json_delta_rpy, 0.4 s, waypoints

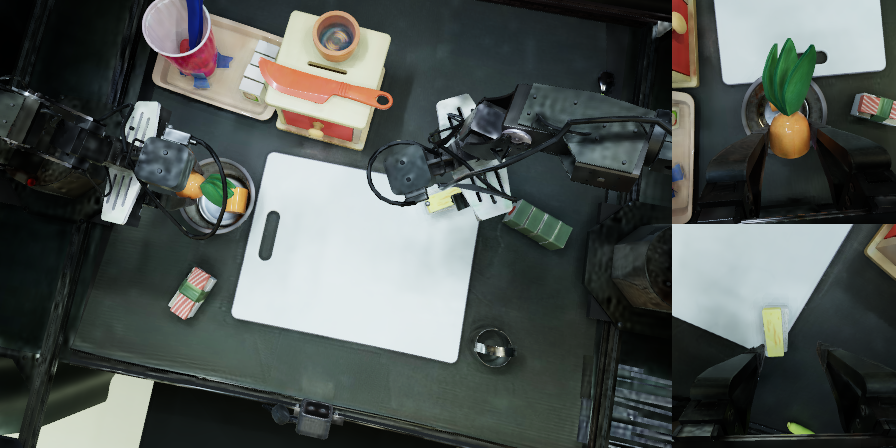R 63 -120 105, -4 7 -100, 88 48 -1, 51. L -20 234 110, -3 -49 -87, -100 5 1, 36. Camera -107 12 704, 12 2 -99, 19 -98 0

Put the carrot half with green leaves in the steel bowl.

{"right": {"position": {"x": -13.1, "y": -21.9, "z": -32.7}, "rotation": {"roll": -3.6, "pitch": -2.6, "yaw": -1.9}, "grip": 0.97}, "left": {"position": {"x": 3.9, "y": 6.3, "z": -2.0}, "rotation": {"roll": -0.5, "pitch": -0.2, "yaw": -1.5}, "grip": 0.00}}
